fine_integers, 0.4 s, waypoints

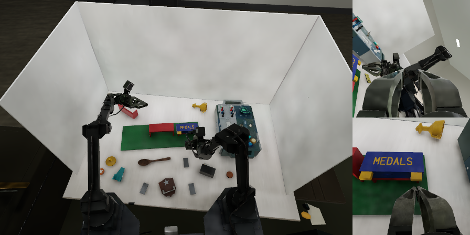R 389 -163 59, 82 1 -58, 1 -100 0, 0. L 492 117 251, -37 -91 17, -39 32 86, 20. Camera -167 -8 1059, 57 -4 -82, -6 -100 1
38917,-16295,5855,-27860,-99,-14425,0,49216,11663,25142,12615,-5980,968,2019

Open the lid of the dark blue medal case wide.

41276,-16306,5279,-27926,61,-14433,0,49216,11663,25142,12621,-5983,956,2044
